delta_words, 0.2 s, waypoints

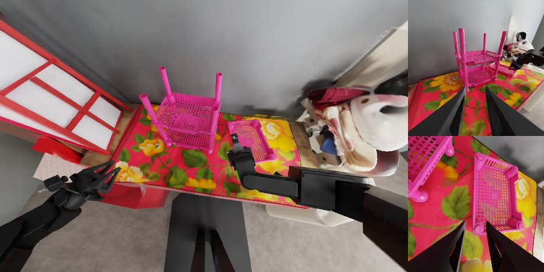R 174 542 224, 19 80 57, 94 -32 14, 38. L -310 391 109, 61 5 79, 79 0 -61, 36. Base. Camera 671, 0 86 51, 100 0 0

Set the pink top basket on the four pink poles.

R right 1 down 6 away 3 tipaway 0 open 1 L right 0 tipaway 0 close 1 B500500500
